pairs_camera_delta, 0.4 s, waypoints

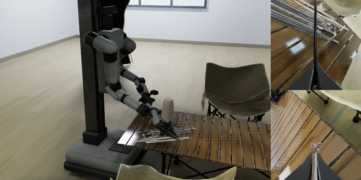R 232 269 1610, 78 61 -14, -63 75 -19, 6. L 91 136 1945, 13 76 -63, -81 -28 -51, 4. Base. Camera 875, 0 -94 -34

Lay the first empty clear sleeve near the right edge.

R: position x=-5 y=+9 z=+4 rotation rx=-5.6 ry=-8.0 rz=+4.1 grip=-6 | L: position x=+13 y=-33 z=+27 rotation rx=-3.8 ry=+2.3 rz=-8.6 grip=-4 | base forward=+0 left=+0 turn_left=+0.0
